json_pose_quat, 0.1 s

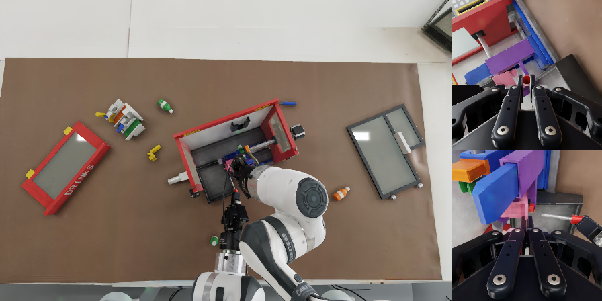R 492 -21 126, 19 35 -91, -89 -32 -31, 3. L 419 -28 78, 96 -10 -26, -19 46 -87, 12. Camera 451 20 890, 14 -2 -99, 0 -100 2
{"right": {"position": [0.492, -0.021, 0.126], "rotation": [0.205, -0.811, 0.547, 0.018], "gripper": 0.003}, "left": {"position": [0.419, -0.028, 0.078], "rotation": [0.499, -0.384, 0.694, -0.348], "gripper": 0.012}}

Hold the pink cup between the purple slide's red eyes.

{"right": {"position": [0.491, -0.021, 0.116], "rotation": [0.206, -0.811, 0.547, 0.018], "gripper": 0.000}, "left": {"gripper": 0.000}}
